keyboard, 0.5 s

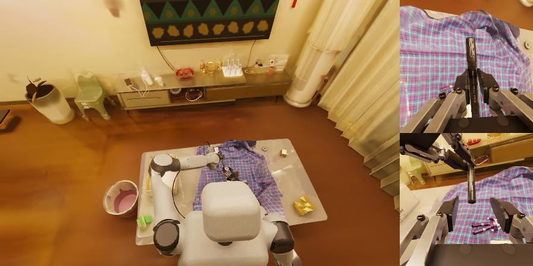R 165 1257 648, -35 31 89, 93 25 28, 49. L 136 1238 735, 31 80 51, 92 -40 6, 13. Camera 1427, -2 78 62, 100 3 0

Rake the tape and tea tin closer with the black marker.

R> a13 f10 w20 x49 L> x13
